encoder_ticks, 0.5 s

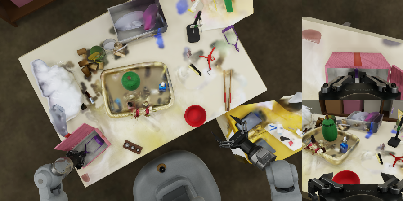R joints -120 73 72 134 21 -33 -38, 304 -350 202, 79 21 -58, 25 -97 0, 102. L joints 47 -47 -4 -87 -152 -31 -82, 461 265 23, 5 -22 -97, 97 24 -1, 9. Camera 469 -108 1263, 5 -3 -100, -47 -88 0
685,2873,2869,3576,2282,1673,1619,102,2586,1515,1999,1063,316,1690,1119,9

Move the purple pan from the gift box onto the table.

685,2873,2869,3576,2282,1673,1619,102,2556,1582,1994,962,304,1625,1061,0
